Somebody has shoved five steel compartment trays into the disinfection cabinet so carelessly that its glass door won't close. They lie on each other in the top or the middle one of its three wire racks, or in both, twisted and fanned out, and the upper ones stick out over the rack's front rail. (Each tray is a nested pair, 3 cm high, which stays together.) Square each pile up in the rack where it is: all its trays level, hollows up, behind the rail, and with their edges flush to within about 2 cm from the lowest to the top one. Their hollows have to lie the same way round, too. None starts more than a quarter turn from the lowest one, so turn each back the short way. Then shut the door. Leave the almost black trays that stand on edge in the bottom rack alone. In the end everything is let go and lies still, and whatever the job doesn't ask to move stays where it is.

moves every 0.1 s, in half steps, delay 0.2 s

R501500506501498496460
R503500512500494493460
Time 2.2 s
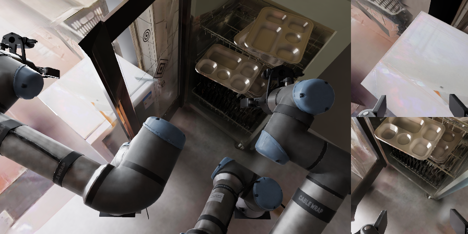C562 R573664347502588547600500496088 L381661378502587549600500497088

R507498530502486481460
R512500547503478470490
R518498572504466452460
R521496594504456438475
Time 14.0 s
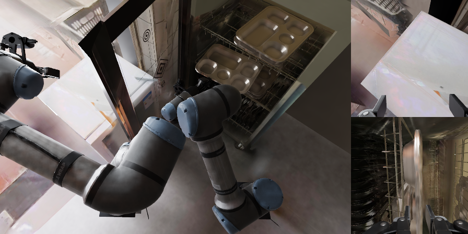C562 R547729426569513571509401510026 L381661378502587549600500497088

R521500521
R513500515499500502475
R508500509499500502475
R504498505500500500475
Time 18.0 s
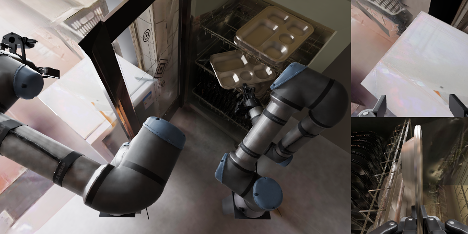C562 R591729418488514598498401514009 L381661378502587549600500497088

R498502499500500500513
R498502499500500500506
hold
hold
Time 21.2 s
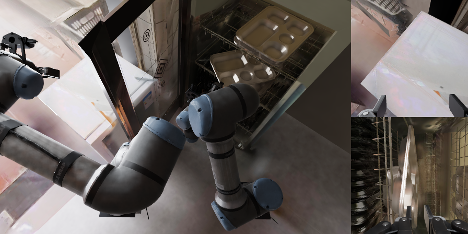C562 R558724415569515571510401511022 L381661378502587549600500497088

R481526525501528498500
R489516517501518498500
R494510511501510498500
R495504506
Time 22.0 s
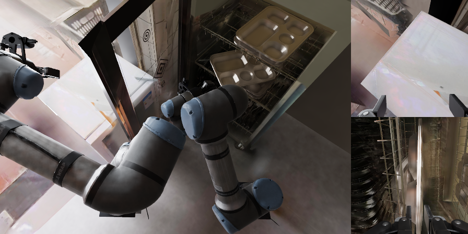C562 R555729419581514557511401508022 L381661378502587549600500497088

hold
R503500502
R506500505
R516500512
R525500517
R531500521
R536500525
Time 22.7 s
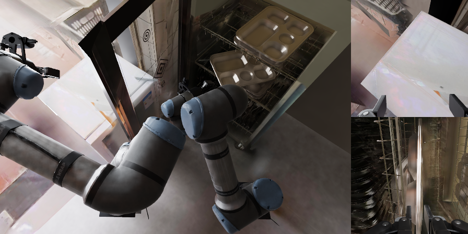C562 R555729419581514557511401508022 L381661378502587549600500497088

R533500523
R528500519
R518500513500500500478
R511500508500500500478
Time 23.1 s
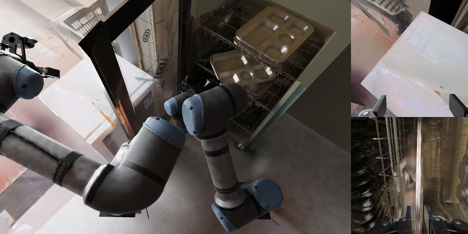C562 R559729422581514557511401508022 L381661378502587549600500497088

R506498505500500500478
R503496502
R506494499500500500492
R508494496500498500492
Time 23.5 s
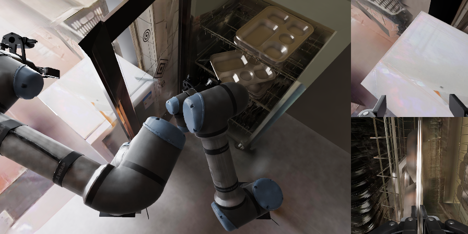C562 R561729423581514557511401508009 L381661378502587549600500497088

R517494488500494500492
R525494481500490500492
R537494471500482500492
R546496462500478500492
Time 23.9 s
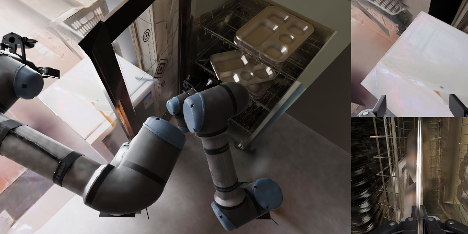C562 R561729423580514558511401508009 L381661378502587549600500497088

R555496457500472500492
R564494453502470501492
R571494453502466501492
R575494454503464500492
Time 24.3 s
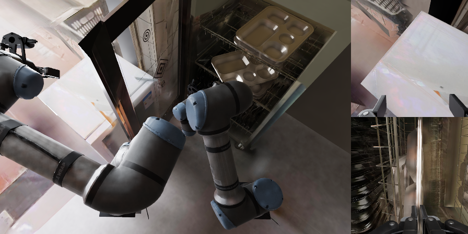C562 R566729419575514565511401510009 L381661378502587549600500497088

R580494458501464498492
R579492462501464498492
R580492468501466498492
R578492474501468498492
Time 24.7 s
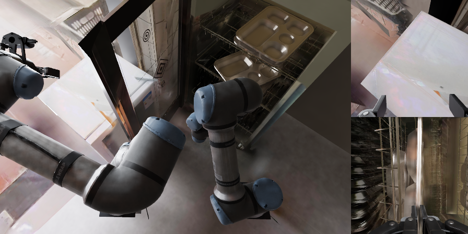C562 R575729414565514575510401511009 L381661378502587549600500497088

R575492481501470498492
R572492484500472500492
R570492493500472500492
R570494498500474500492
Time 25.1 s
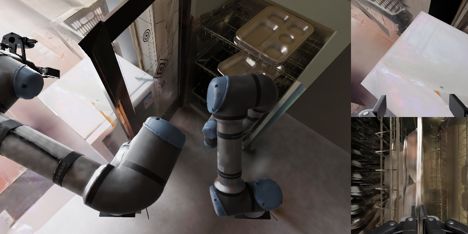C562 R585729410554514583508401512009 L381661378502587549600500497088

R568494506500474500492
R567494511503476500492
R562496517501478498492
R558498519501480498492
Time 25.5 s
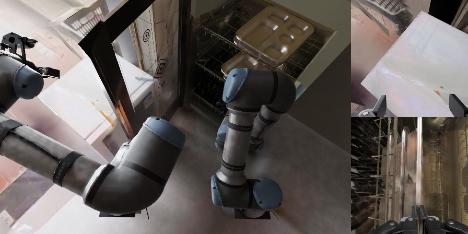C562 R594729411543515589506401513009 L381661378502587549600500497088

R547498518500484500492
R536498515500488500492
R523500510500492500492
R514502505
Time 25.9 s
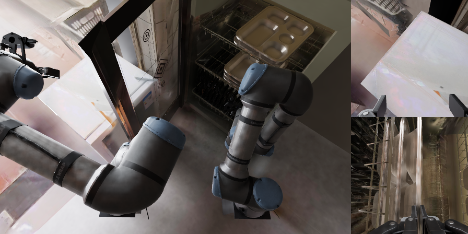C562 R601729413536514592505401513008 L381661378502587549600500497088

R508504503500498500514
R504504501500498500513
R503504500500500500513
R502502501501500498513
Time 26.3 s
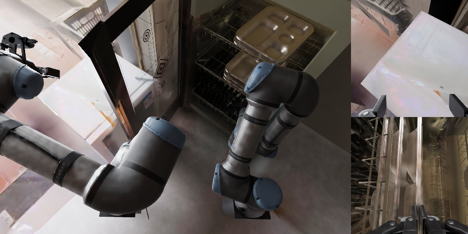C562 R602729414535514593505401513008 L381661378502587549600500497088

R500500500501500498506
hold
hold
hold
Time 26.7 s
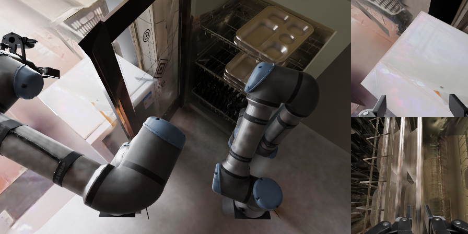C562 R603729414535514593505401513021 L381661378502587549600500497088

hold
R498498493 L506500499501506498460
R495498486 L511498498501512498460
R489496464500502503500 L527498498504526495460
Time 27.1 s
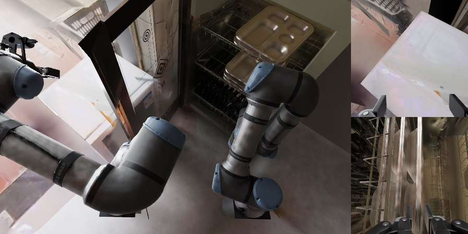C562 R603729414535514593505401513022 L381661378502587549600500497088

R484494445501504506500 L541494496505540494490
R481478410503518520500 L560494493510560490460
R480462381506528532500 L577492491512578487460
R478444350508544549500 L591490489515592484460
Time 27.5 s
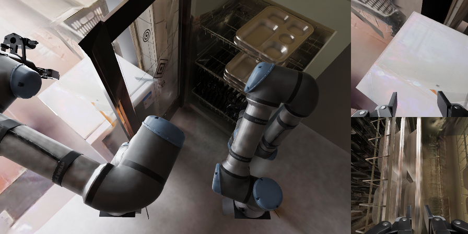C562 R602729410535514593506401513022 L383661377508587549599498488054

R480428329511554561500 L601488486516602482460
R479420313514562568500 L606486486516606482463
R479416303514566574500 L611486484517608481476
R479418306516566572540 L611486484517610481490
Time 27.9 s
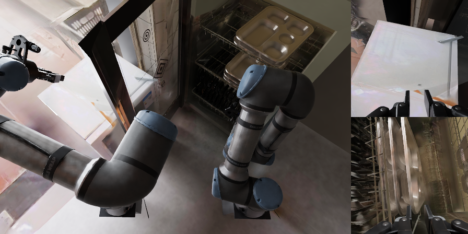C562 R598722392548520585529404506022 L395660376534583545586493449011

R484434342512552557540 L585488487514584485493
R486442356511548551540 L584490486514586485500
R491452380510540540540 L558492489510560490500
R490454387508538539540 L567492488511568488500
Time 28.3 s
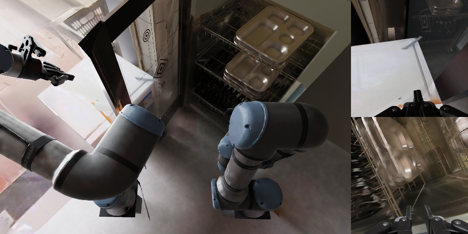C562 R596714373560531574552415493028 L406659374554577533560492420001

R492460398507534533538 L550494490507552490500
R489458399508534536526 L564494488508564489500
R490460404507532533526 L549494492507550490500
R489456399508534539515 L562494487508560489500
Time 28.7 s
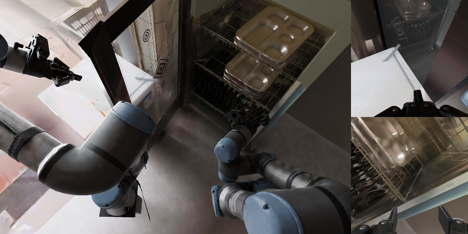C562 R595708358566540564564426480072 L414658373565573519534494406001

R491458403508532536500 L548494489506546492500
R488452390510536540500 L561494486507556490500
R492458401506532535500 L547496488506542492500
R490450382509540542500 L560496480506544492500
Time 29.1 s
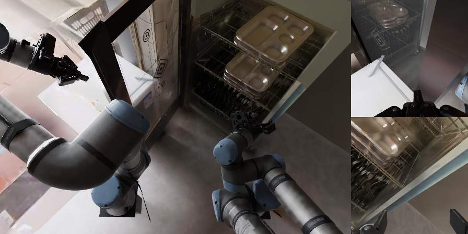C562 R593703348567548557571437469088 L421658371571570506512496401001

R492458398506534535500 L545496484505532494500
R487448375509542544500 L559496475506534495500
R485440355510548553500 L571498466505528496500
R482432335512556560500 L584498456504524498500
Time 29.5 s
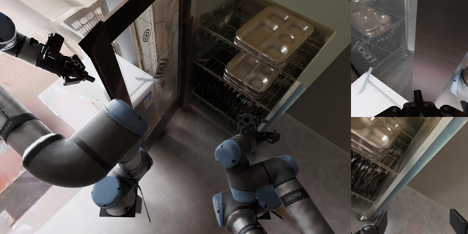C562 R592698337567556550575448458087 L427657370573568496497498400001

R484438349510550556500 L597498445502514497500
R488446368509544547500 L603500437501506498500
R493464407506530532500 L612500432501498498500
R495478441503520520500 L617500428500492500500
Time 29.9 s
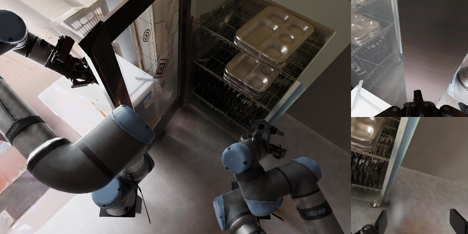C562 R589690319561570538573470439087 L437657364573567490487500401001

R497488468502510511500 L628500427500486500500
R498494483501506506500 L638500427500480500500
R499498492 L656502427500476500500
R499500494 L667502429500474500500
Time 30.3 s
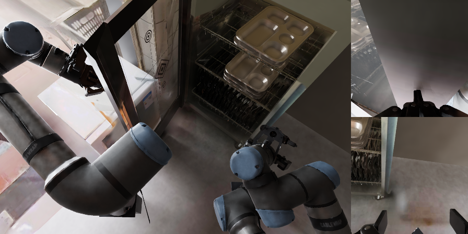C562 R589687312558574535570476433087 L452657356574567493490500400001

L682502432498472499500
L692502435498470499500
L702502443500468500500
L708502447501468498500
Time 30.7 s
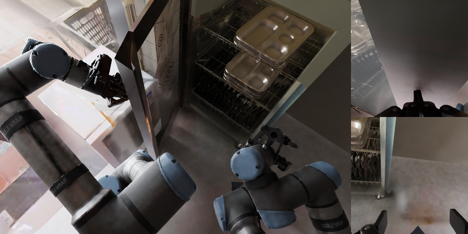C562 R589687311558574534570477433087 L469657348574567500500500400001

L713500458501468498500
L708500467501468498500
L667496476501476496500
L663494483501476496500
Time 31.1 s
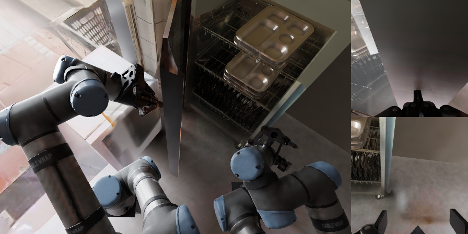C562 R589687311557574534570477433087 L496658342572568511515500401001

L631492486501482496500
L649494493501480496500
L667494501501476496500
L689496513500472497500
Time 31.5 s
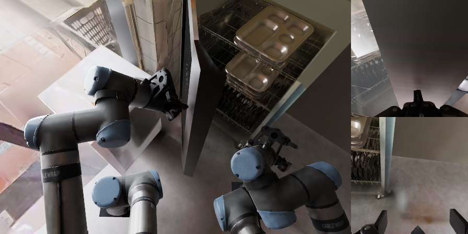C562 R589687311557574534570477432087 L514657341571568518524500403001

L707496525500468497500
L720496534501466496500
L722496545501466496500
L720494554502466494500
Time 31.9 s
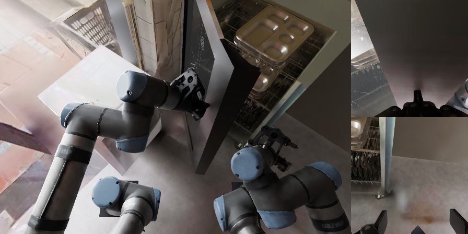C562 R589687311557574534570477432087 L532658343569569524533500406001

L708496563501468496500
L696496569501468496500
L677498572501472498500
L661500572501474498500
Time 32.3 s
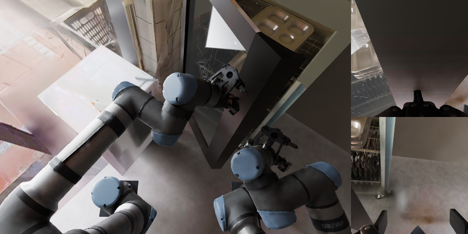C562 R589687311557574534570477432087 L557657350565568534546500411001

L641500569501476498500
L625500567501478498500
L609500565501480498500
L598500562500482500500
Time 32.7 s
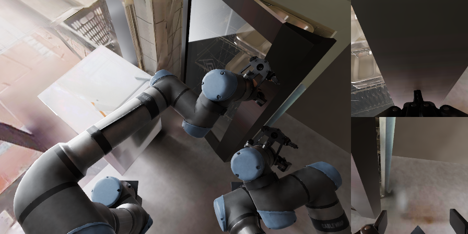C562 R589687311557574534570477432087 L579657360561567542557500418001

L587500561500484500500
L578500557500486500500
L568502552500488500500
L561502549500488500500
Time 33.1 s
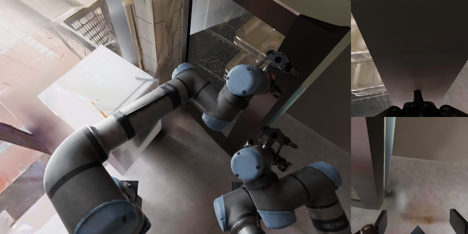C562 R589687311557574534570477432087 L589657366558567546562500421001

L555502544500490500500
L547500541500490500500
L542500537500492500500
L537500533500492500500
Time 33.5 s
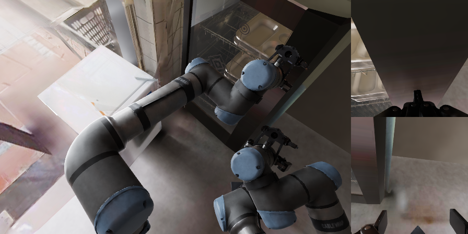C562 R589687311557574534570477432087 L596657372556567549566500425001

L531500529500494500500
L528500526
L524500521
L519500517500496500500
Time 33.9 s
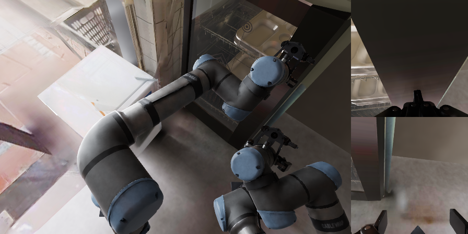C562 R589687311557574534570477432087 L601657377554567551568500427001

L515502514
L511502508
L506502505
L505500504
